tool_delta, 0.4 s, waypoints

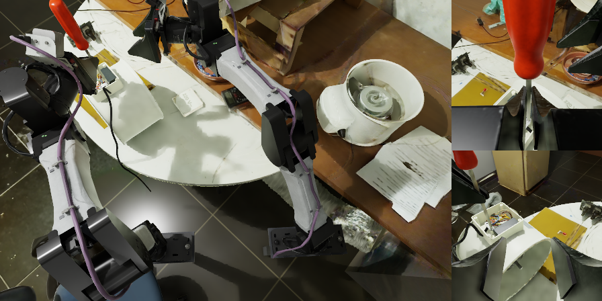R -219 504 498, -100 1 4, 4 2 100, 56. L -304 490 427, 20 2 98, 98 -1 -20, 5. Camera 798, 0 92 38, 100 0 0

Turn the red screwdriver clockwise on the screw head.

R500500500500500500499 L500500501496500500495
